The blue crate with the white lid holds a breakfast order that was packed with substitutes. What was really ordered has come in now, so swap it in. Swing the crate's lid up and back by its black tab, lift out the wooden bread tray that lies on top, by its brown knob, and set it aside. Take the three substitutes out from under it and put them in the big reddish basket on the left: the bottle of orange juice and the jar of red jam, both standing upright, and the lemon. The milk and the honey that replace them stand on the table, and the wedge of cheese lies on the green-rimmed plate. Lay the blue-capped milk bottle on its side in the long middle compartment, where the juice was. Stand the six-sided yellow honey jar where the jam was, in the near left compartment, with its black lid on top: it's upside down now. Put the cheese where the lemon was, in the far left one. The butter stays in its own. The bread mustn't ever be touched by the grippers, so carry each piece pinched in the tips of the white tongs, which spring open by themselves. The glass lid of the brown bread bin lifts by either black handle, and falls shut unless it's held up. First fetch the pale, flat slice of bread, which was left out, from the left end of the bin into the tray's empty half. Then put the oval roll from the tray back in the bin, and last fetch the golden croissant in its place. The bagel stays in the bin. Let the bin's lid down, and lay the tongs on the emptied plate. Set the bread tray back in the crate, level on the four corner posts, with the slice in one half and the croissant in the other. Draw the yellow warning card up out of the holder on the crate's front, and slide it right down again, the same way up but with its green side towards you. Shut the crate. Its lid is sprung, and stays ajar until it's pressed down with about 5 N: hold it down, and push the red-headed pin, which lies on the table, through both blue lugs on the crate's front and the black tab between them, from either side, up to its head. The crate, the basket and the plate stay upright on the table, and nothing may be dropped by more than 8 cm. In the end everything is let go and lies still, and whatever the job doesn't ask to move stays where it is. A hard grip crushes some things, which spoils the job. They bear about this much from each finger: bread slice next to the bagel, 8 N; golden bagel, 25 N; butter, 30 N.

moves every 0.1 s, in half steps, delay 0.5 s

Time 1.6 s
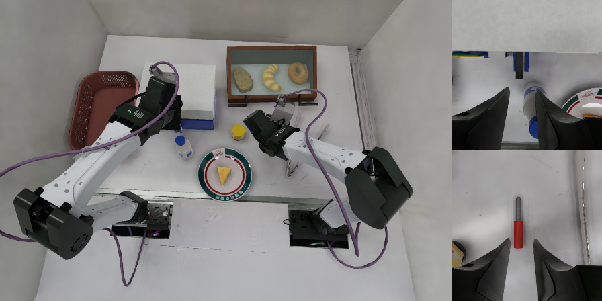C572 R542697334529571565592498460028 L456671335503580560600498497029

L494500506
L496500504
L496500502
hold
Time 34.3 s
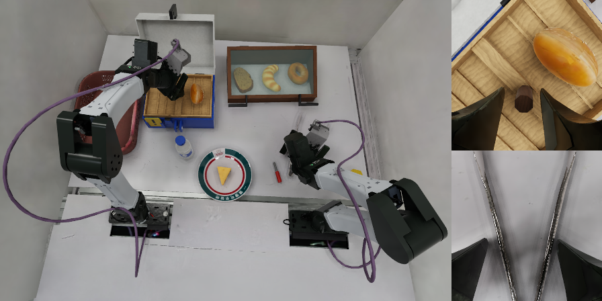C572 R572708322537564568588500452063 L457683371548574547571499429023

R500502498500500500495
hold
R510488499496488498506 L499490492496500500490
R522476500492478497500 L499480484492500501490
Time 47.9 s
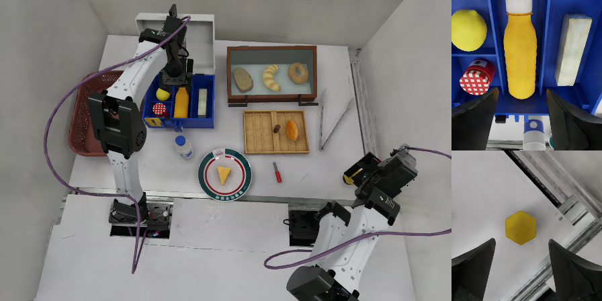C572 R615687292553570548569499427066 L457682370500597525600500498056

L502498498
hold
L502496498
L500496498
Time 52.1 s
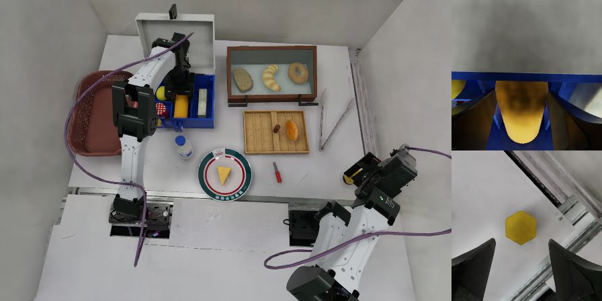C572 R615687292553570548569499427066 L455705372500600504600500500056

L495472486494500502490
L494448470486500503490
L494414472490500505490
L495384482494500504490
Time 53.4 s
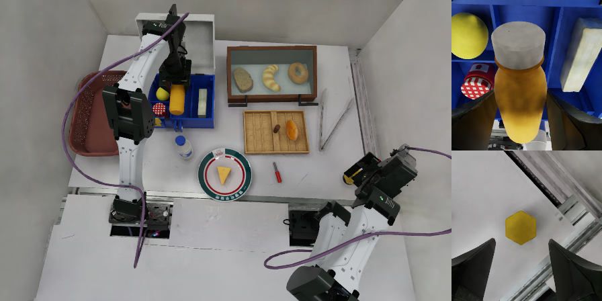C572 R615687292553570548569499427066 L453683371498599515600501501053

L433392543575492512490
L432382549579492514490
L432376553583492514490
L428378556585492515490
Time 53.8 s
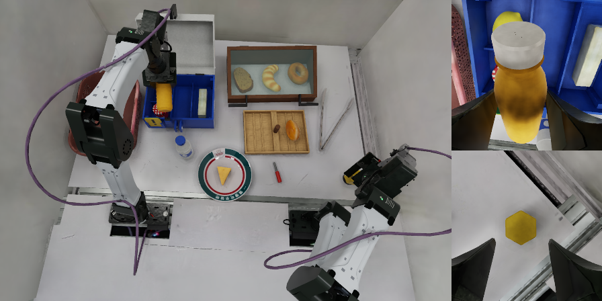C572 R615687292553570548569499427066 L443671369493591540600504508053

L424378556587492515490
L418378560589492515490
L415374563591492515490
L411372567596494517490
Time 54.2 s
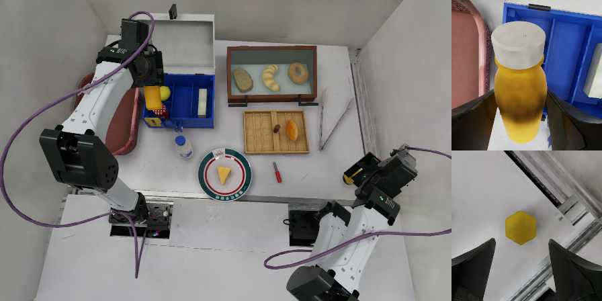C572 R615687292553570548569499427066 L434664368488578561599505513053

L409370567598496517490
L407372565600498518490
L402370562602498520490
L402370558604498522490
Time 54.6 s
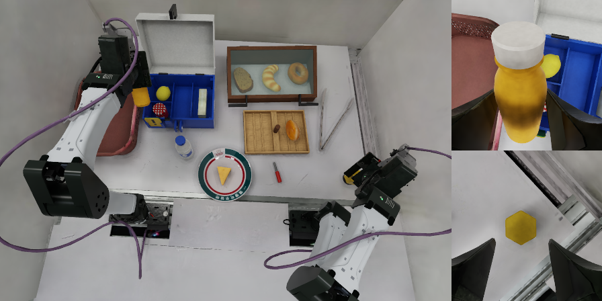C572 R615687292553570548569499427066 L420659369480556580598505520053

L400370552604498524490
L408414549592498523490
L411456539580496524490
L436498527558496520490
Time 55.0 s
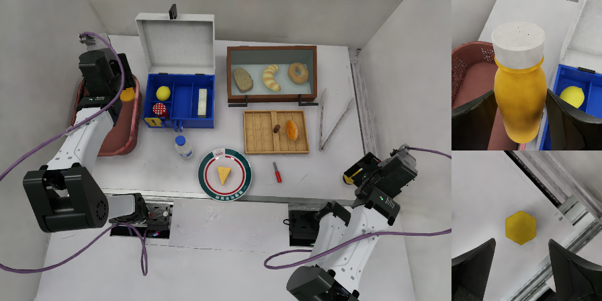C572 R615687292553570548569499427066 L406659372474535590596503527053

L462522521541498515490
L487504517533502513490
L498480520533504513490
L498458520533504513490
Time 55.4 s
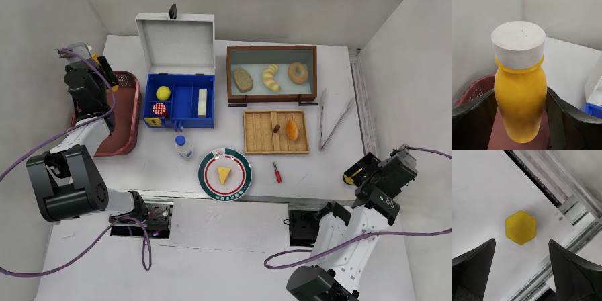C572 R615687292553570548569499427066 L390661376467509594594500533053

L497452518531502512490
L497452516529502512490
L497456516525502510490
L497452516525502510490
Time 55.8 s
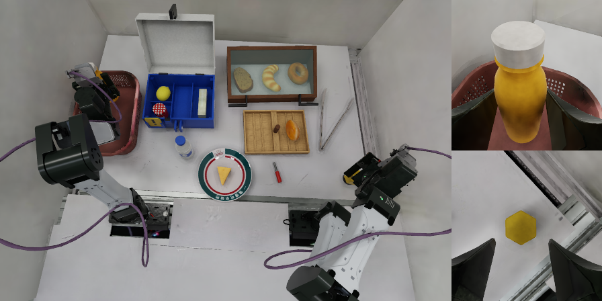C572 R615687292553570548569499427066 L386679376465510593594500535053

L497448516525502510490
L497442518527502510490
L497440518527502510490
L497440518525502510490
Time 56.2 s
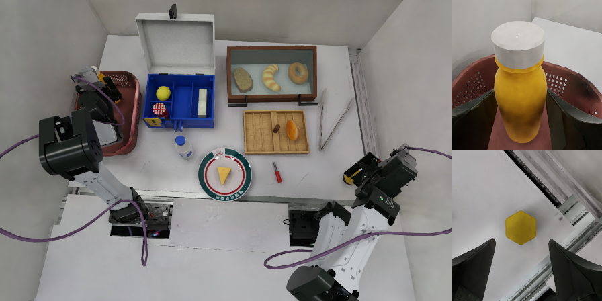C572 R615687292553570548569499427066 L386682376466508594594499534053

L497440518525502510490
L497442516525502510490
L497444516523502508490
L497448514521500508490
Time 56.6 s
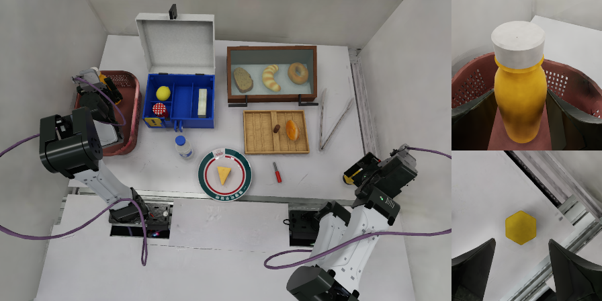C572 R615687292553570548569499427066 L386683376466508594594499534053

L497454512517500507490
L497462510514500505490
L498476506508500503490
L498490502
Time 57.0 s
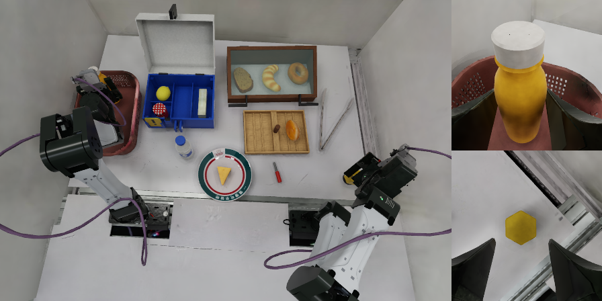C572 R615687292553570548569499427066 L386681377466504594594499534053

hold
L500504500
L500504500
L500504500
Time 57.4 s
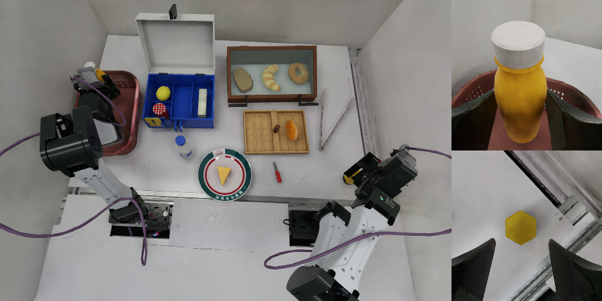C572 R615687292553570548569499427066 L385675378466496594594499534053

L500506500
L500506500
L500506500
L500506500
L500506500
L500504500
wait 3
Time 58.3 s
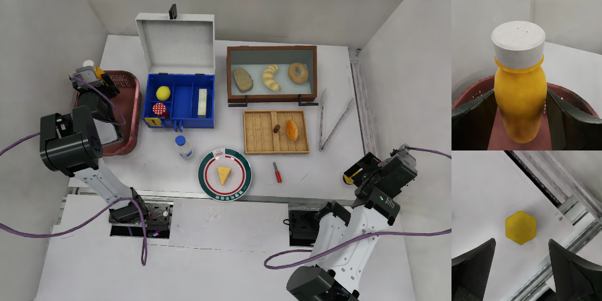C572 R615687292553570548569499427066 L385675379466495594594499534053

hold
hold
L502506500502500502506
L502516500
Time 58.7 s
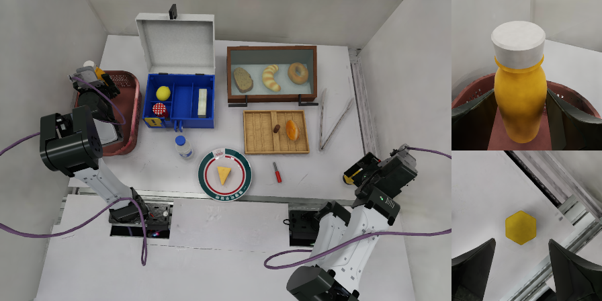C572 R615687292553570548569499427066 L385676379466497594594499534053

L502532500
L504544500
L504546498502502500500
L506538498
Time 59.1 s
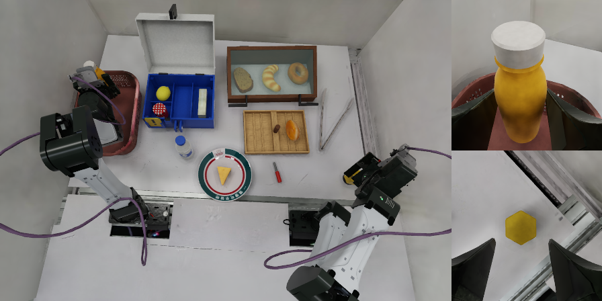C572 R615687292553570548569499427066 L385676379466497594594499534053

L506522496504502502500
L506516498
L506512496504500502500
L506512496
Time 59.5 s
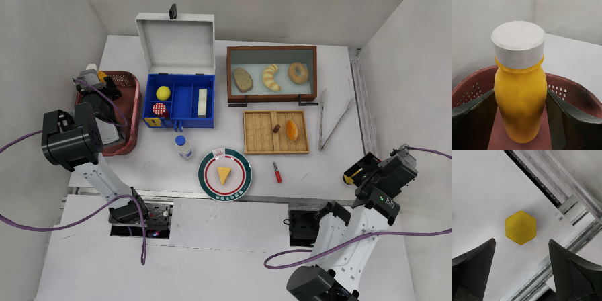C572 R615687292553570548569499427066 L385683379466500594594500534053

L506512496
L504510496
L506512496
L506512496
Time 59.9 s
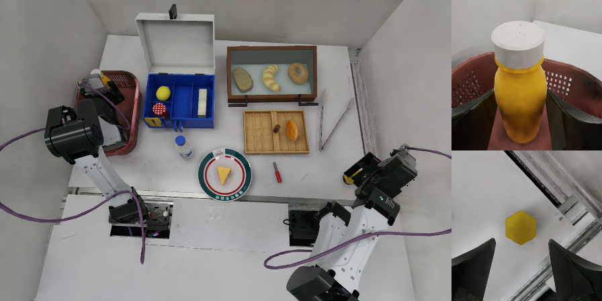C572 R615687292553570548569499427066 L385687379466500594594500534053

L504512496
L504512496
L504510496
L504510496
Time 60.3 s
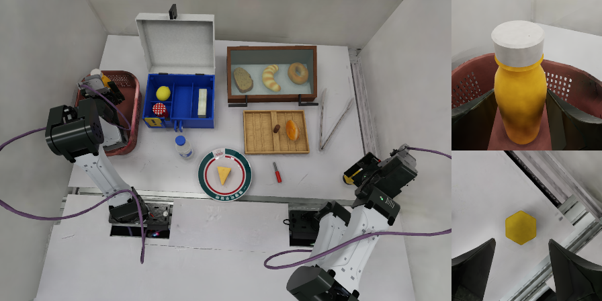C572 R615687292553570548569499427066 L385687379466499594594500534053

L504510496
L504510496
L504510496
L504510496
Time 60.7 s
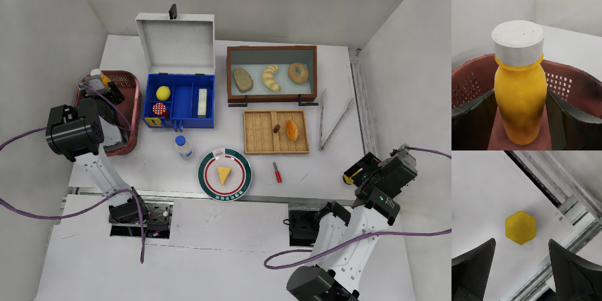C572 R615687292553570548569499427066 L385687379466497594594500534053

L504510496
L504510496496500496523
L504510496496500496524
L504510496496500496519
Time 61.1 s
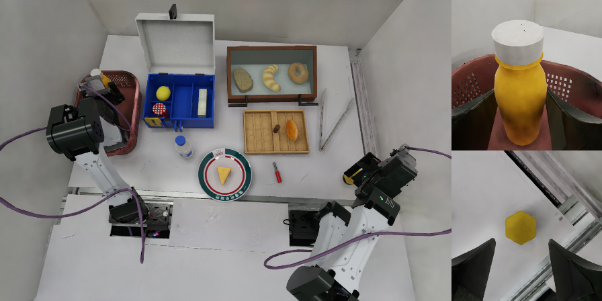C572 R615687292553570548569499427066 L385687379466497594594500534053

L500508496
L498506496
L498504498
L498504498
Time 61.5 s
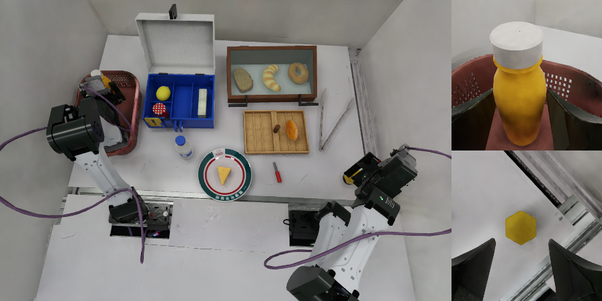C572 R615687292553570548569499427066 L386687379467497594594500533075

L506496475496500498500
L514488451492500497500
L522486424481498493500
L524472416477498492500
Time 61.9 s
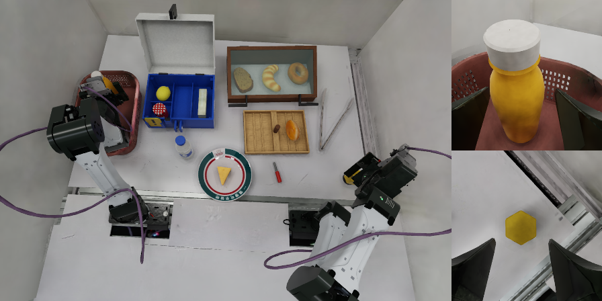C572 R615687292553570548569499427066 L386688378467498594594500533076

L526456418467494489500
L526460416455490485500
L539476429442488482500
L553502436434486481500
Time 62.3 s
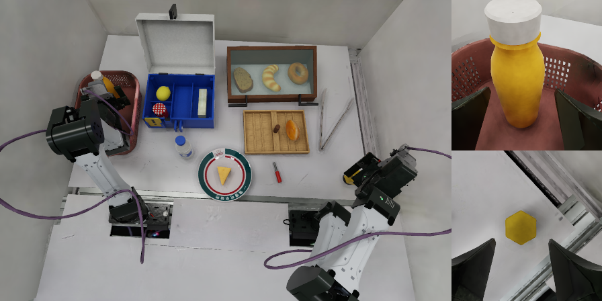C572 R615687292553570548569499427066 L389688370467504594594500533076

L562538451426486478495
L561548459424486478495
L557544457426486480493
L557532455430486481500
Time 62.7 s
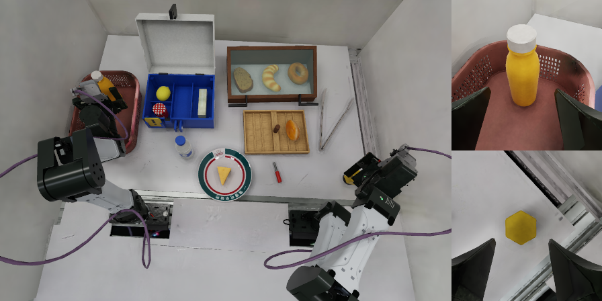C572 R615687292553570548569499427066 L394670360464511593593500536076

L559522453432486481495
L561516453434486481500
L561520453432486481500
L560528449430486481500
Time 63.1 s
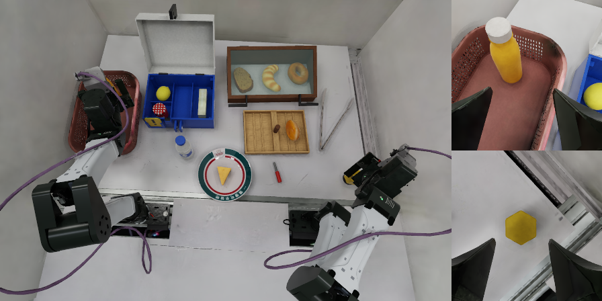C572 R615687292553570548569499427066 L404671359465536587593501537070

L562528451431488483495
L563522455434488483495
L562526469443490486495
L558534477451492488500
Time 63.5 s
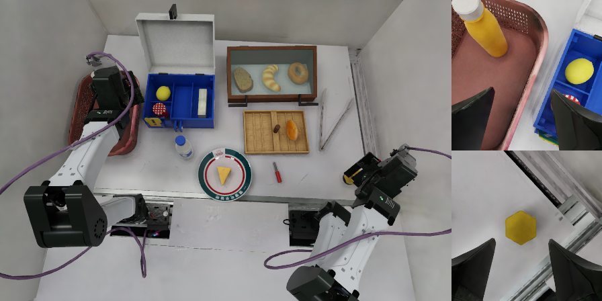C572 R615687292553570548569499427066 L416669358468558575593501538066

L549544482461494491500
L539544485471496492500
L527534484477498494500
L521524486484500495500
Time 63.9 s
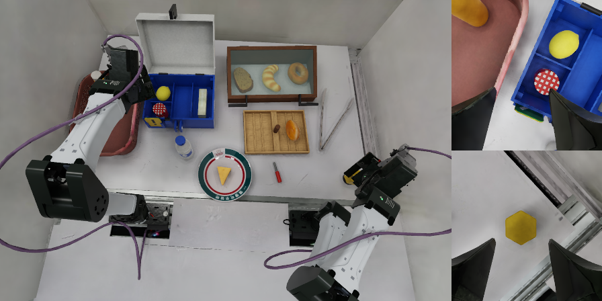C572 R615687292553570548569499427066 L428671358473579555592503540061

L515514489486500497500
L513510489488500499500
L509504489490500499500
L505500490490500499500
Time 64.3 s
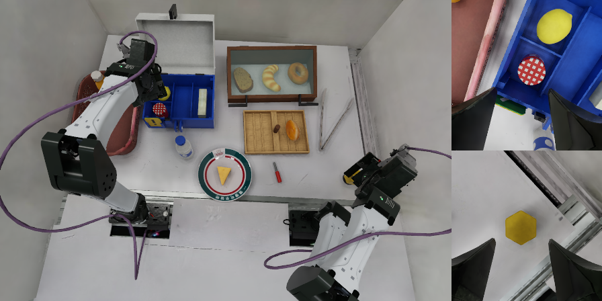C572 R615687292553570548569499427066 L433678358475585546591505540060

L503498488490500499500
L503496488490500499500
L503498488490500501500
L501498488490500501500
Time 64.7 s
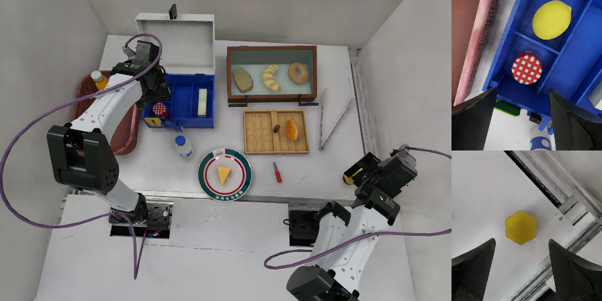C572 R615687292553570548569499427066 L435680358476587544591505540060

L501500488492500501500
L501502486492500501500
L501502488
L502500494
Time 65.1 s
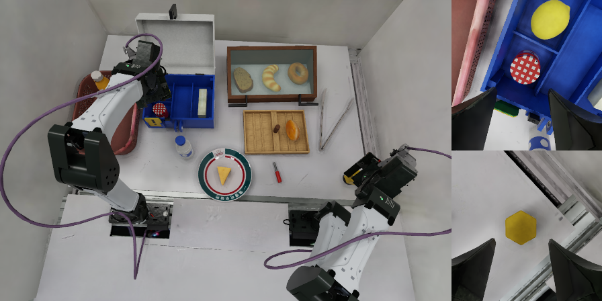C572 R615687292553570548569499427066 L435680359476587543591505540060

hold
hold
hold
hold
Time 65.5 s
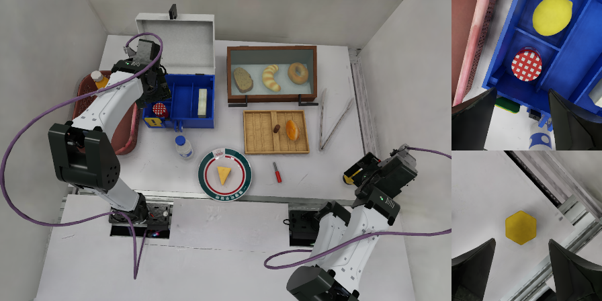C572 R615687292553570548569499427066 L435680357476588540591507540060

L498520524508500497500
L497542544514498497500
L494564547512496497500
L491584535506496500500
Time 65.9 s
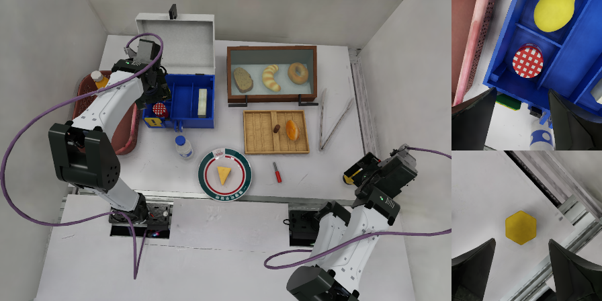C572 R615687292553570548569499427066 L436680358476588540591507540060

L487582515
L486572505500496500500
L486552499
L486540499502496500500
L486534495
L485532491498496500500
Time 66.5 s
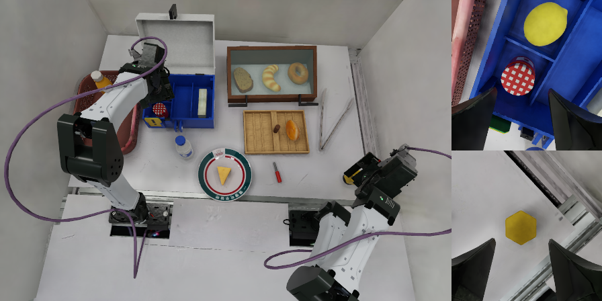C572 R615687292553570548569499427066 L436691362476588541591506540060

L485532491
L487532489
L487532489
L487532489
